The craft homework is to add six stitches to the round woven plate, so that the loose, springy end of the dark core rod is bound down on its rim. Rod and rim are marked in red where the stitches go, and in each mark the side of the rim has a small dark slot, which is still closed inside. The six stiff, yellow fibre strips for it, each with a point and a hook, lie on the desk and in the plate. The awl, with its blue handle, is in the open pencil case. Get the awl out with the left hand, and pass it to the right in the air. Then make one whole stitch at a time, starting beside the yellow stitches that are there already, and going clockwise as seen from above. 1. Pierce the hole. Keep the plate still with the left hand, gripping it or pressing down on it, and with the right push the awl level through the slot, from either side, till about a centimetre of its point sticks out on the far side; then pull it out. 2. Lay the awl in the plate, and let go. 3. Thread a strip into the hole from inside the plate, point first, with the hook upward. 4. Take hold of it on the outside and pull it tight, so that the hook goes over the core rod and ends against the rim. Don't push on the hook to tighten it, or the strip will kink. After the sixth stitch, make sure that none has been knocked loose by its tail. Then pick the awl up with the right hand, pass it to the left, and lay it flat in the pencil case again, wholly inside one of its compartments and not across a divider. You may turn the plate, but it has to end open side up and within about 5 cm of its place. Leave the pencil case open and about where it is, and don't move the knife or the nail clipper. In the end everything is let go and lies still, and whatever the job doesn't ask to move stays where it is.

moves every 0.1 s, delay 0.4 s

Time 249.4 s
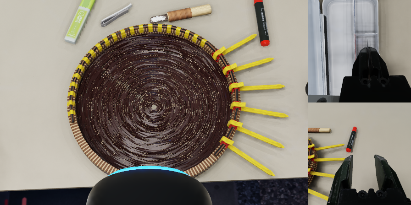C569 R568681342476537590596500526031e576666255 L406712320502582557600499497002e418663255

L502508501
L503507501
L503506500499501499514
L503504500499501499507
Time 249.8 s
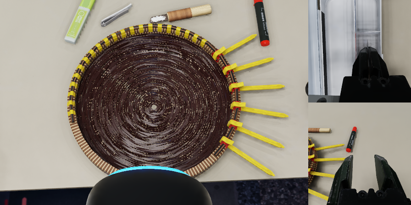C569 R568681342476537590596500526031e576666255 L406715320502582557600499498002e419664255

L503502500
L502502500
L503501500
L502501500
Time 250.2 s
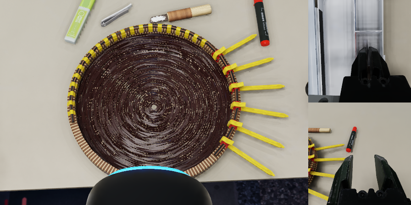C569 R568681342476537590596500526031e576666255 L406716320502582557600499498007e419665255

L502501500
L502501500
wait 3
L501497500
L501493501
L500484499
